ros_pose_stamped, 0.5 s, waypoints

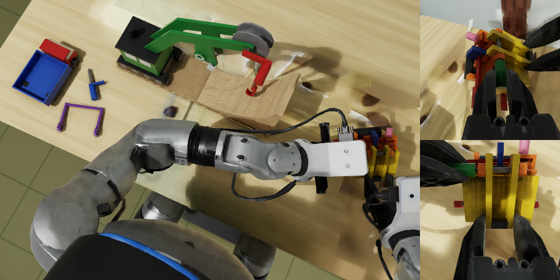R 286 -251 122, 74 34 -58, 49 -87 11, 28. L 299 -192 148, 51 -78 -36, -86 -51 -11, 10. Camera 107 -5 712, 19 9 -98, 43 -90 0
right_pose: {position: {x: 0.2862, y: -0.2510, z: 0.1219}, orientation: {x: -0.853, y: -0.249, z: -0.453, w: 0.067}}
right_gripper: {position: 0.0278}
left_pose: {position: {x: 0.2990, y: -0.1925, z: 0.1483}, orientation: {x: 0.702, y: -0.435, z: 0.511, w: 0.240}}
left_gripper: {position: 0.0103}

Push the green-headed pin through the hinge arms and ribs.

right_pose: {position: {x: 0.2813, y: -0.2400, z: 0.1197}, orientation: {x: -0.851, y: -0.259, z: -0.447, w: 0.091}}
right_gripper: {position: 0.0166}
left_pose: {position: {x: 0.2995, y: -0.1985, z: 0.1569}, orientation: {x: 0.689, y: -0.434, z: 0.525, w: 0.247}}
left_gripper: {position: 0.0000}
